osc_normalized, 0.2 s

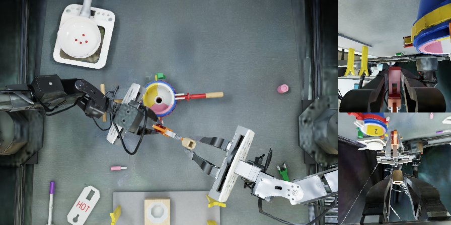R -28 -42 236, 35 78 -51, -91 41 -1, 19. L 10 36 113, -36 -78 -50, 91 -42 0, 17. Camera 0 7 849, 7 0 -100, 0 -100 0

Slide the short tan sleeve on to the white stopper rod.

[0.000, 0.002, -0.006, 0.000, 0.000, 0.000, 0.81, 0.000, 0.000, 0.000, 0.000, 0.000, 0.000, 0.93]
